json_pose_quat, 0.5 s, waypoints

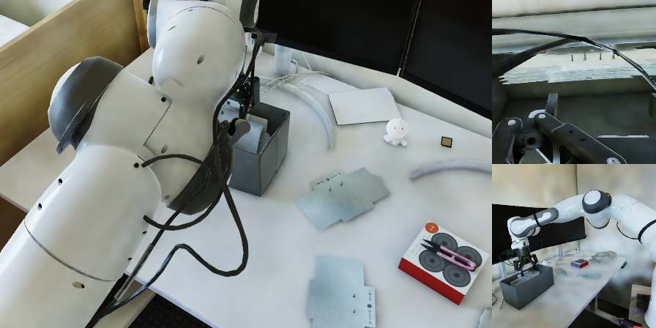R 702 33 125, -21 1 -98, -12 -99 1, 88. Camera -72 -336 915, 62 25 -74, 38 -93 0
{"arm": {"position": [0.702, 0.033, 0.125], "rotation": [0.001, 0.993, -0.061, -0.104], "gripper": 0.088}}

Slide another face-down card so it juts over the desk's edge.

{"arm": {"position": [0.693, -0.011, 0.167], "rotation": [-0.020, 0.958, -0.275, -0.075]}}
